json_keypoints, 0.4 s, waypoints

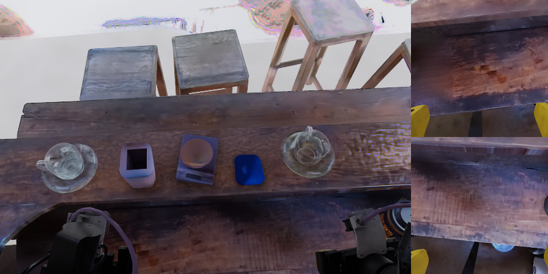R 207 -261 259, 49 15 -86, 27 -96 -1, 93. L 158 229 260, 50 3 -86, 7 -100 0, 90. Camera 54 11 956, 48 5 -87, 10 -100 0
{"right": {"points": [148.1, -278.9, 362.0, 191.7, -206.7, 259.5, 222.6, -315.9, 258.6]}, "left": {"points": [97.2, 225.2, 363.6, 161.4, 174.1, 260.1, 153.8, 284.1, 259.9]}}

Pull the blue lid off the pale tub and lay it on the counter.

{"right": {"points": [148.1, -278.9, 362.0, 191.6, -206.3, 259.6, 222.7, -316.0, 258.6]}, "left": {"points": [78.7, 240.6, 365.5, 141.5, 185.2, 263.1, 141.3, 296.6, 263.3]}}
